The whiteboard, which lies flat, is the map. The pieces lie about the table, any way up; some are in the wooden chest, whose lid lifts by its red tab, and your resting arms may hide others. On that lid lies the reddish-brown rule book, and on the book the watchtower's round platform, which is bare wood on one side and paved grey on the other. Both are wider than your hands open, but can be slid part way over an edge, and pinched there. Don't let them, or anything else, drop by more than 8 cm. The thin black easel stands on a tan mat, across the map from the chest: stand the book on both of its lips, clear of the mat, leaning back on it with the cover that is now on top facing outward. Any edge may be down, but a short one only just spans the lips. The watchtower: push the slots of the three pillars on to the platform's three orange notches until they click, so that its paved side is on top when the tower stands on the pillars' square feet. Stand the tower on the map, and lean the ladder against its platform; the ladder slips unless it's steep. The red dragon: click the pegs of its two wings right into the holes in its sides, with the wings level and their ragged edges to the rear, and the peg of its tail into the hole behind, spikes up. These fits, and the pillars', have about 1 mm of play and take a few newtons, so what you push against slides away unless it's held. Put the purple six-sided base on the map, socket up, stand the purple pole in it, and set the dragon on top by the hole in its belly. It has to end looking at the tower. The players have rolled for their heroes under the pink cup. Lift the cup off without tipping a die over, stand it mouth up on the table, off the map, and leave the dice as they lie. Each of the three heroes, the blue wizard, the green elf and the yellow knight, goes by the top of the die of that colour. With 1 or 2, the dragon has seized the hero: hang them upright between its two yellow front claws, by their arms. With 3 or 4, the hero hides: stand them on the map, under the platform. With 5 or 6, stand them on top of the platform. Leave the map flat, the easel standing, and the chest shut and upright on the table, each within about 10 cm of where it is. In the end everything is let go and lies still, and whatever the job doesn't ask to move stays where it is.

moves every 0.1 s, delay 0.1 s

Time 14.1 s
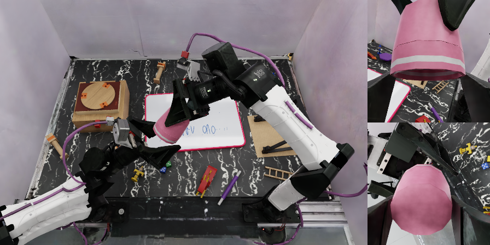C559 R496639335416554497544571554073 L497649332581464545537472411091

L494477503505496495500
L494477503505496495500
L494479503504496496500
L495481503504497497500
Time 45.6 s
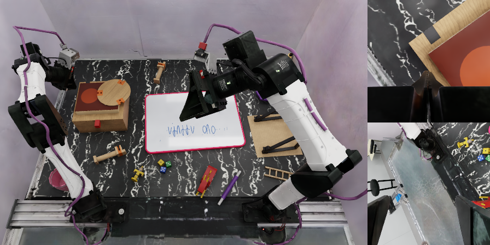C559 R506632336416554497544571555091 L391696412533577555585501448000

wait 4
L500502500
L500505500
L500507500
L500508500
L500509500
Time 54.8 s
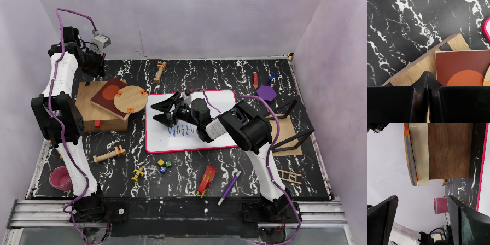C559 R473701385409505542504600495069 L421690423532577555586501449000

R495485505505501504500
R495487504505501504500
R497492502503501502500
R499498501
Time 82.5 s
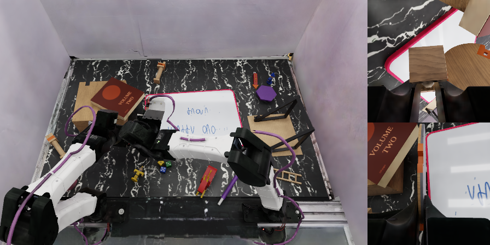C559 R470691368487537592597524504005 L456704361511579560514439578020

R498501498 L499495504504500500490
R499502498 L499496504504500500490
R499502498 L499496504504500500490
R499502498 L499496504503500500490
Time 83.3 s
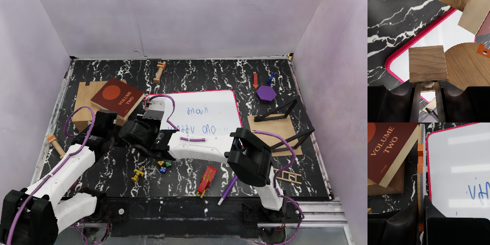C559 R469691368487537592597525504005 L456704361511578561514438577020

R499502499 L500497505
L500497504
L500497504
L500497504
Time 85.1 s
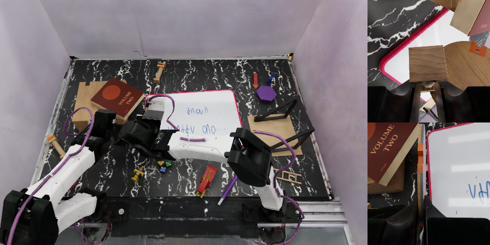C559 R469691368486538592597524504005 L456703363512576564514435575019

L500496505
L500496505
L500495504
L499497500
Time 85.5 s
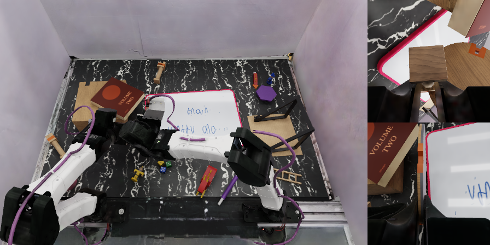C559 R470691368487538592597524504005 L456703364513576563514435575019

L498498498
L498500496
L497502493
L497502493
L498502493
L499502494
L499503494
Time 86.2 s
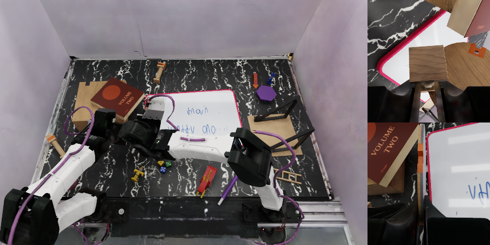C559 R469690368487537592597525504005 L456702364512576564513435575019

L499503494
L499503494
L499503494
L500503494
R501502500 L500504495
R502502501 L501504495
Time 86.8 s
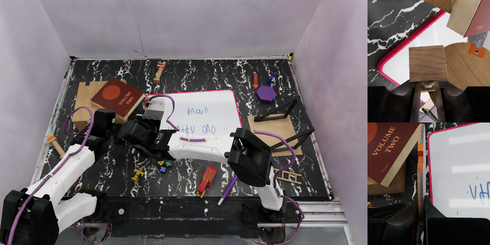C559 R469690368486537592597525504005 L456702363512576564513435574019

R502502501 L501504496
R502502501 L501504496
R502502501 L501504496
R502502501 L501504496
R502501501 L501503496
R502501501 L501503497
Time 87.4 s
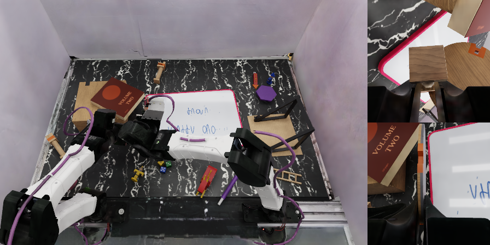C559 R469690367486537592597525505005 L456702363512576564513435575019

R502501501 L500503497
R502500501 L500502498
R502500501 L500502498
R502500501 L501502498
R502500501 L500502498
R502500501 L500502498
R502500501 L500502499
R502500501 L500502498
R502500501 L500502499
R502500501 L500502499499500501514
R502500501 L500502499499500501512
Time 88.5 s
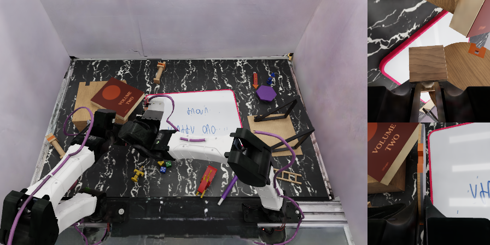C559 R469691367486538591597525505005 L455703363512576564513435575020

R502500501 L499502499499499501511
R499497502 L500502499
R497494503502500503496 L500502498
R497494503502500503496 L500502499
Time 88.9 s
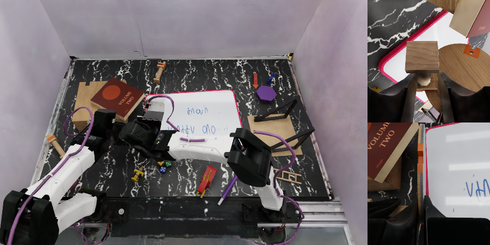C559 R470692367487539591597522505005 L456703363512576564512435575031

R497495503502500503496 L499502499499500501512
R497494503501501503496 L499502499499500501512
R497494502 L499502499499500501509
R498495502 L499502499
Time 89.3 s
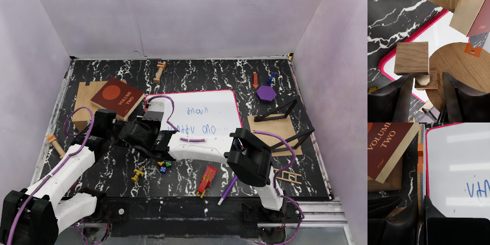C559 R470692367486539591597522505005 L456703363512576564513435575042

R498495502 L499502499
R498495502 L499502499
R498495502 L498492491
R498495502 L496483483
R498495502 L492473477
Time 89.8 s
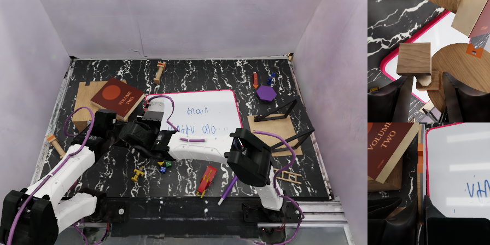C559 R470692367486538591597523505005 L455703362511577563513436576042

R499496501 L488468475500500501500
L475478479497502508500
R502501500 L463490481493505515500
R502502500 L462499486492506516500
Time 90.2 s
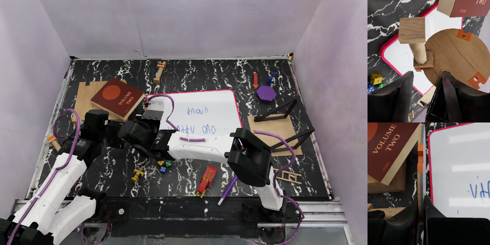C559 R469691367486538591597525505005 L452692357510574566513433573042

R510497492501495502496 L461504487492509518500
R517493485501490506496 L462505487492511518500
R521491481501488507496 L464503489493511517500
R520475478501484512496 L462503491494512518500
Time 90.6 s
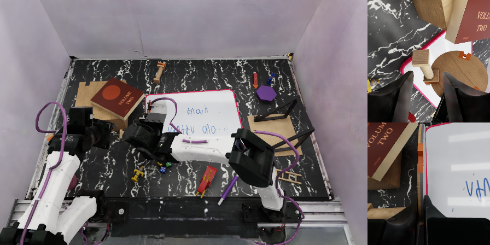C559 R473695365484539591597523507005 L438691355497579561524441577042

R512461477503482518496 L462504491494514518500
R510465478503482517496 L465505492494513517500
R511470476502481516496 L462505494495513518500
R511474475502480515496 L462505495495514518500
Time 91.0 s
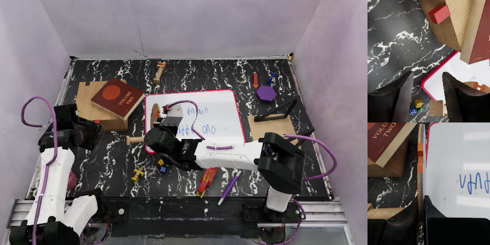C559 R480688359469536588592533518005 L426693353487582556537451579042

R512480476502481513496 L463504496496512517500
R515478476502480513496 L460502498497512518500
R514474475503479515496 L458501501498513519500
R513477476502480514496 L459499503499512519500
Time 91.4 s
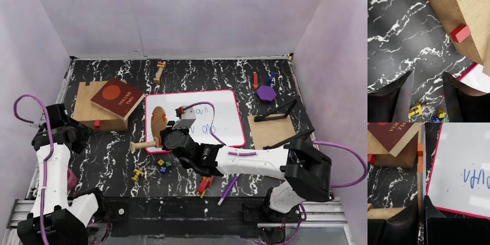C559 R486685353454532583585542531005 L415696350479584551549464580042

R514477473503480514496 L456501504500512520506
R513476472503479515496 L454503504499512521506
R513481472503480513496 L455505504499510520500
R514480472503479513496 L454511502498510520500
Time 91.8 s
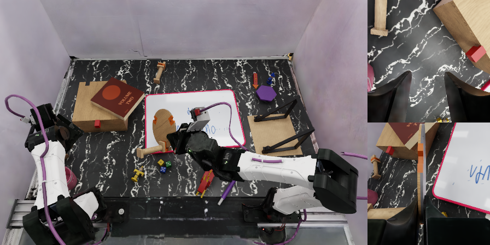C559 R492680347440527576575551541005 L402697350470581551560475576048

R513479471503479514496 L454516500497510520500
R513481470503479513496 L455516499497510520500
R517480466504477514496 L455520501497509520500
R520478462504475515496 L456523502498510520500
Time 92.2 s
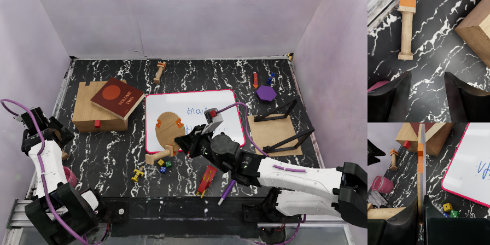C559 R499675341429519567563559550005 L390701349461578549567488573048

R514484468504478512496 L466518503499508516500
R515483464504477513496 L476516503501506512500
R515486462503475512496 L485512506503505509500
R514493466502478510496 L490510505503503507500
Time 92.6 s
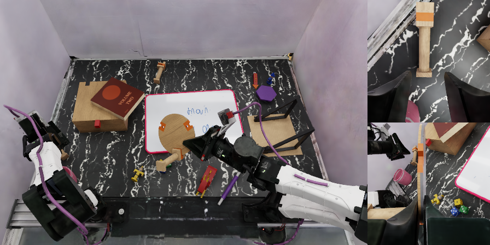C559 R505669335418508557548564560005 L382708349455575549572498569048

R514489466502479511496 L493511503502502504500
R510492465502479509496 L493508502502501503500
R511497466501479508496 L494507502502501503500
R511500470501481506496 L495508501501501503500
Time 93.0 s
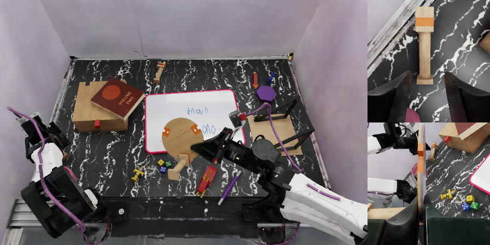C559 R511664329411498546533568566005 L381711350454573550573499568048

R506500475501484505496 L496506500
R501503478501487502496 L494508501
R498506482501490501496 L493509502
R498508487501492500496 L493511503
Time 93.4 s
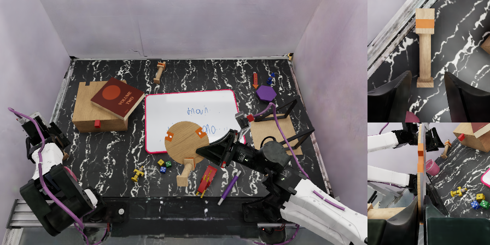C559 R514661325408493538523568569005 L381712351453573550573499569048

R499508489501494500496 L493511503
R499508490501494500496 L493509503
R499506491501495501496 L492509504502501502500
R500499494502496502496 L493508502502501502500
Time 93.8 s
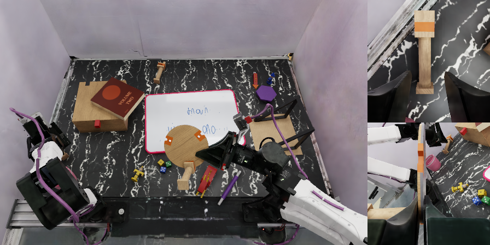C559 R514664324406494535522569569005 L380715352454573550573500568048

R500495497502498502496 L494506501
R500493499502499502496 L496504500
R500495500 L497502499
R500497501 L498503499
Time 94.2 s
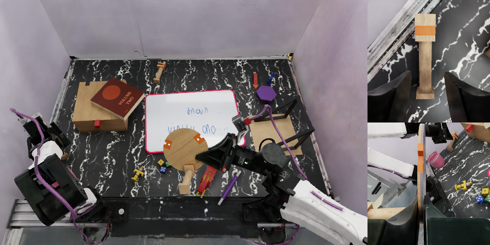C559 R513663322405493531518568571005 L378716353453572550573500569048

R500499502 L498503498
L498503498
hold
hold
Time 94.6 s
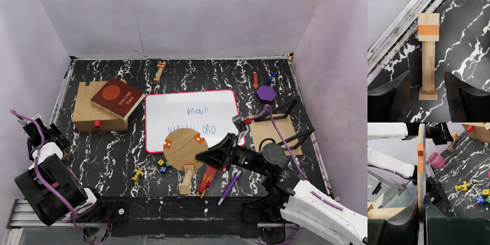C559 R513663322405492531518568571005 L378717352452572550573501569048

L501500502
L502500501
L502500500
L502501500
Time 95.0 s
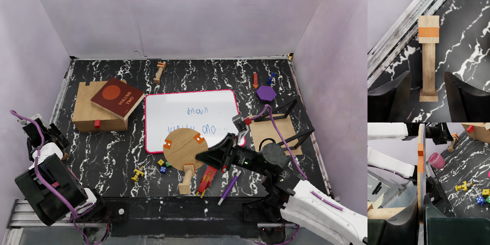C559 R513663322405492531518568571005 L377716352452571551573501568048

hold
hold
L496506504
L493511508
L490514511
